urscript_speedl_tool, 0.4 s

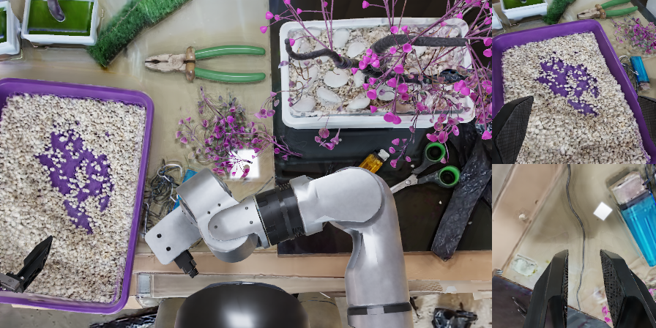R -45 861 100, 0 100 0, -60 0 80, 23. L -273 722 74, 35 58 73, 92 -6 -39, 82. Camera 892, 0 98 20, 100 0 0

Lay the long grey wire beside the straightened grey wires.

speedl(in_tool([-0.012, 0.003, 0.017, 0.00, 0.00, 0.00]), a=5) # right
rq_move(217) # right
speedl(in_tool([0.000, 0.000, 0.000, 0.00, 0.00, 0.00]), a=5) # left
rq_move(0) # left
